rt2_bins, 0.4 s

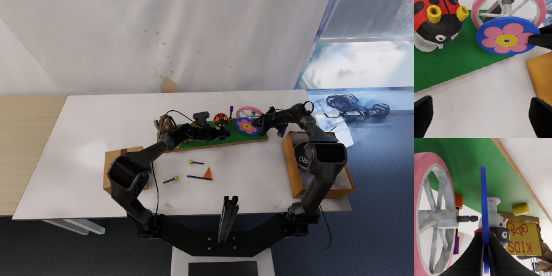R 414 -172 154, 32 63 -71, -90 44 -2, 4. L 336 3 183, 41 -62 -66, -31 -78 54, 90. Camera -196 46 966, 55 1 -84, 0 -100 -1

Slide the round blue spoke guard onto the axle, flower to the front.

0 128 128 128 128 128 128 255 140 96 119 123 132 126 19
